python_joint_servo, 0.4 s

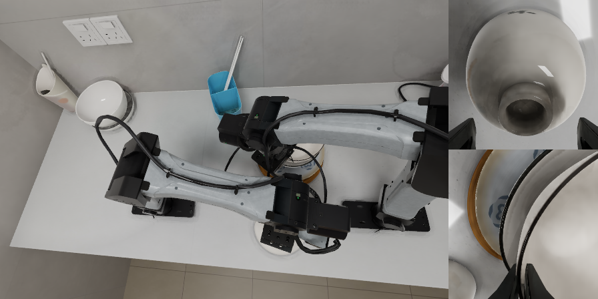R joints 72 101 81 -76 13 23, 126 -39 123, 19 -17 -97, 74 -62 25, 6. L joints -97 108 87 -69 0 8, -43 -41 104, 0 0 -100, -97 26 0, 74. Camera -114 -9 727, 39 18 -90, 8 -98 -16
right.servo_j([1.261, 1.765, 1.421, -1.333, 0.230, 0.401])
right.gripper.move(0.006)
left.servo_j([-1.698, 1.888, 1.523, -1.204, -0.003, 0.138])
left.gripper.move(0.074)

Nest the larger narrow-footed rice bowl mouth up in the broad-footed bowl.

right.servo_j([1.255, 1.731, 1.381, -1.259, 0.213, 0.394])
right.gripper.move(0.000)
left.servo_j([-1.698, 1.911, 1.493, -1.154, -0.002, 0.133])
left.gripper.move(0.075)
